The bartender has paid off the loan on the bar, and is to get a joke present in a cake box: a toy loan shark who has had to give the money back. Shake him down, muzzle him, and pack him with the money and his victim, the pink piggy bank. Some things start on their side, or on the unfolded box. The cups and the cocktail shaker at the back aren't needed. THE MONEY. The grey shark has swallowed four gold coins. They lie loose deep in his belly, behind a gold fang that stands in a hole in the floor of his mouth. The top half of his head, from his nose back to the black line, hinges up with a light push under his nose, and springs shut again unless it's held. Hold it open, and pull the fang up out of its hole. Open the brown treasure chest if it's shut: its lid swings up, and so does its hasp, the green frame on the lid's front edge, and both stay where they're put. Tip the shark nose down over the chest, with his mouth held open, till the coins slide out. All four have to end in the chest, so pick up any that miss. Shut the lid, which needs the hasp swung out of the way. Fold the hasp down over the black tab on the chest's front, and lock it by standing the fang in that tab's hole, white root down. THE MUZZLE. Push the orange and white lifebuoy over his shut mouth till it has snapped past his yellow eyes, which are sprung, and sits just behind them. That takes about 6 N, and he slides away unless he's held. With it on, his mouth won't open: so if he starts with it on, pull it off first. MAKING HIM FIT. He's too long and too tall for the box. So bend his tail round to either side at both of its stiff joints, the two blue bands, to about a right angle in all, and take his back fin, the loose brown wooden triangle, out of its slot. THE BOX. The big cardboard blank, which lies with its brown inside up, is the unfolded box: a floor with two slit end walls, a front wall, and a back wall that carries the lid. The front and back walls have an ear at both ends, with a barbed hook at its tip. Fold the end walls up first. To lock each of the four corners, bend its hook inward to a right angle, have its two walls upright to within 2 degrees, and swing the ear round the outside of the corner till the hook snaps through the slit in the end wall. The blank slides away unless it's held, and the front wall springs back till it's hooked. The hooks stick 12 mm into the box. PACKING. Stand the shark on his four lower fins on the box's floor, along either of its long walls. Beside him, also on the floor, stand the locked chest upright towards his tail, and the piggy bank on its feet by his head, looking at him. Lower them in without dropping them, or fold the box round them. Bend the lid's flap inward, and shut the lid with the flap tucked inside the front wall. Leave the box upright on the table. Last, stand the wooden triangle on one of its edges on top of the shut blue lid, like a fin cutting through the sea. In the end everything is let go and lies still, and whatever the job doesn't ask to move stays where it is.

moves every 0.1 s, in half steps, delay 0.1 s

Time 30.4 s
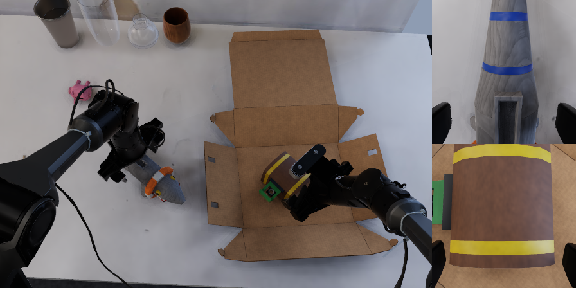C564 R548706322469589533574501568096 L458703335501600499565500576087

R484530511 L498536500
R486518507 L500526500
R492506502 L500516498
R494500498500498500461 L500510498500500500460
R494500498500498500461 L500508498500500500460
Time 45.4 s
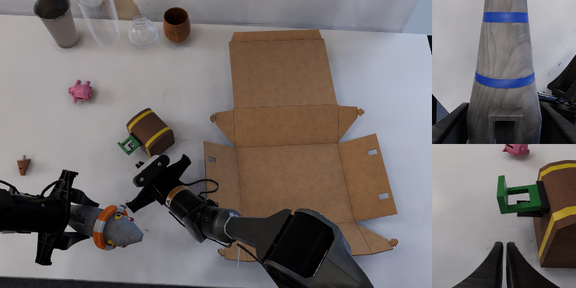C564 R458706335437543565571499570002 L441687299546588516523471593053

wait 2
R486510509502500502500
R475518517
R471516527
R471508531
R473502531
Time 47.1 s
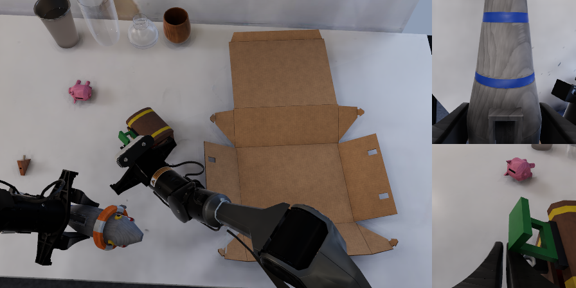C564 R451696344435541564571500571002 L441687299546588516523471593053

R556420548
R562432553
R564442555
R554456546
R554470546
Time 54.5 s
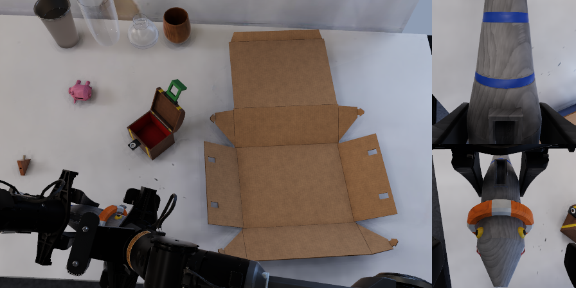C564 R460664287455581538524470592099 L441687299546588516523471593053

R502512492
R502512492
R502512494
R502512494
R502512492
R504512492
R504512492
R504512492
R502510494
R502510494
R502510494
R502510492
R502510492
R502510492
R502510492
R502508494
R502508494
R502506496
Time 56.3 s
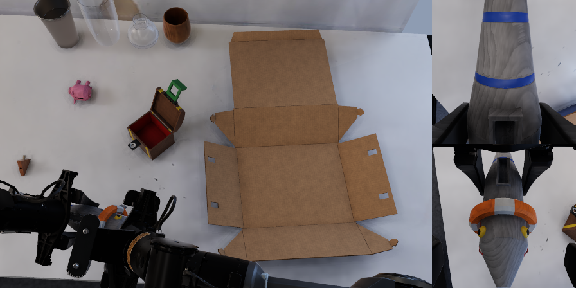C564 R460665287455581537523470593099 L441687299546588516523471593053

R502506496
R502506498
R502504498
R502504498
R494518506
R489532515500498502500
R490528510
R496520508
R493524512
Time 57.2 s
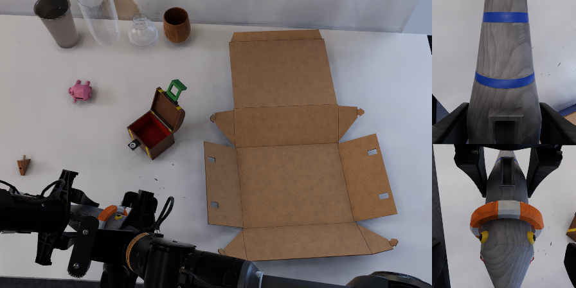C564 R459668287454581537522471593099 L441687299546588516523471593053

R485534519
R479544523
R477548523
R475546523
R473542525
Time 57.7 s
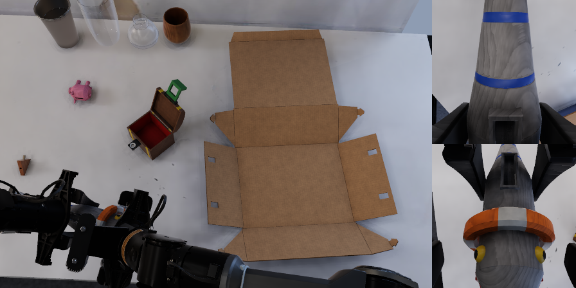C564 R455676290455582536522471593099 L441687299546588516523471593053

R481524519
R489506513
R494494508502500502470
R496492506502500502470
R496494504500500502483
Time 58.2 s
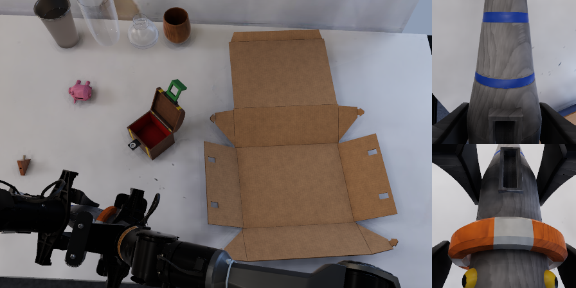C564 R453681293455582537522470593084 L441687298546588515524471593053

R496494500500500502487
R496494500500500502487
R496494498500500502487
R496494498
R496494498
R504492496
R512488493
R520486491
R526484489
R528484489
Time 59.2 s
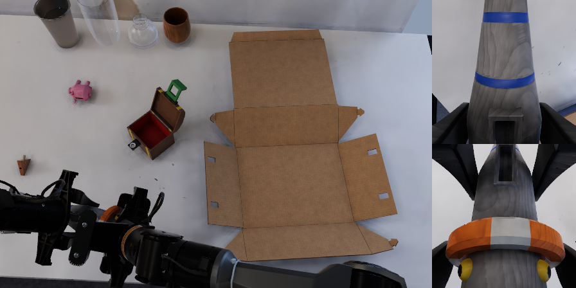C564 R455680293455582537522470593082 L441687298546588516523471593053

R530484489
R537484486 L496502502
R545484484 L494504502
R551482484 L494504502
R555480482 L494502502
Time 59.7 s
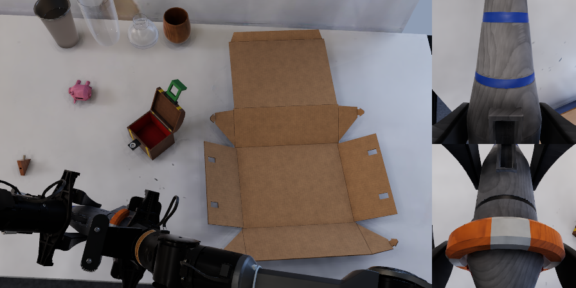C564 R462677290454581537522470593082 L442687298547587515523471593053

R555480480 L496502500
R549482482
R543486484
R532492491
R528494493
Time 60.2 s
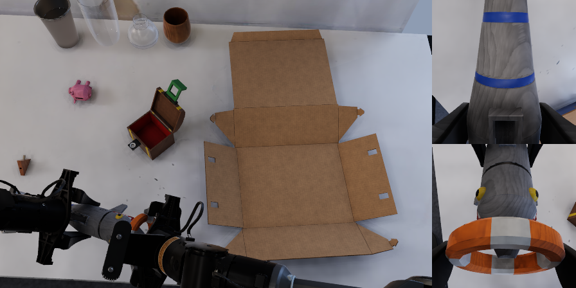C564 R469673287453580537522470593082 L441687299546587516523471593053

R528496493
R528496491
R528496491
R526496491
R526496493
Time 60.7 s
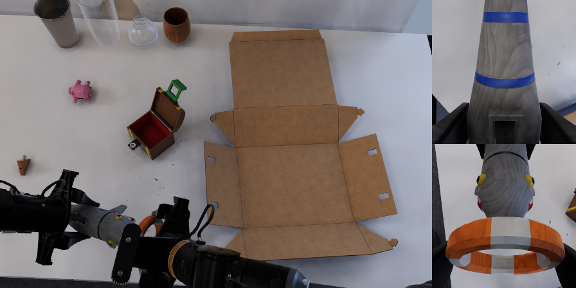C564 R473671286453580537522470593082 L441687299546587516524471593053

R522498495
R518500495
R514502497
R512502497
R510502498
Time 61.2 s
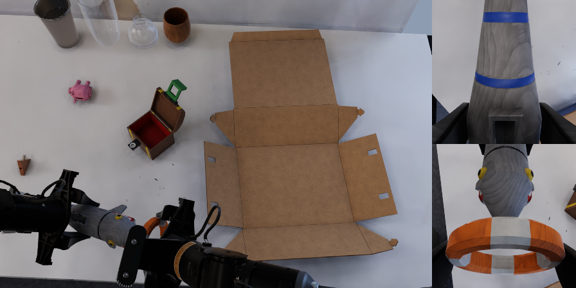C564 R474671285453580537522470593082 L441687299546587516524471593053

R510502498
R510502498
R510502500
R510502500
R510500500
R508500500
R508502500
R508502500
R506502500
R506500500
R506500500
R506500500
R506500500
R506500500
R506500500
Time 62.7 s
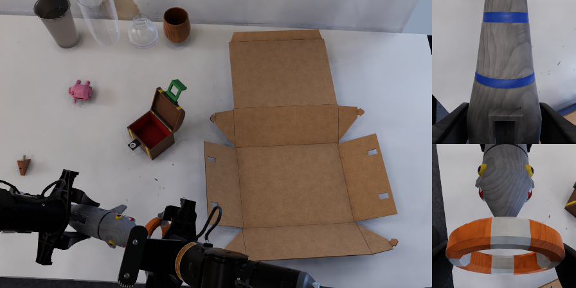C564 R475671285454581537522470593082 L441687299546587516524471593053

hold
hold
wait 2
R527514511497498488490
R551524522495494478490
R565530527495492472490
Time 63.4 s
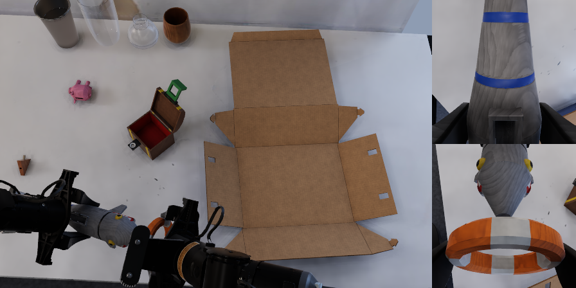C564 R478671286456582537521470593082 L441687299546587516524471593053

R573534529495492468490
R575536529495490468490
R573534529493490470490
R573534529493490470490
R575534529493492470490
